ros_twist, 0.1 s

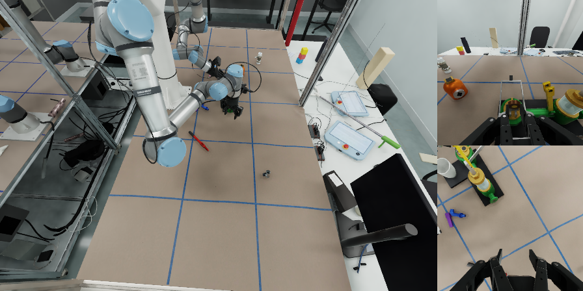R 443 -323 171, 0 0 -100, 86 -51 0, 66. L 413 90 115, 80 2 -61, 3 -100 0, 27. Camera 402 -1118 1009, -2 56 -83, 100 6 1

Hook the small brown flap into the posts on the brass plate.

right_twist: {linear: {x: 0.000, y: 0.000, z: 0.000}, angular: {x: 0.00, y: 0.00, z: 0.00}}
right_gripper: {position: 0.066}
left_twist: {linear: {x: -0.001, y: 0.003, z: -0.013}, angular: {x: -0.01, y: 0.05, z: 0.00}}
left_gripper: {position: 0.000}
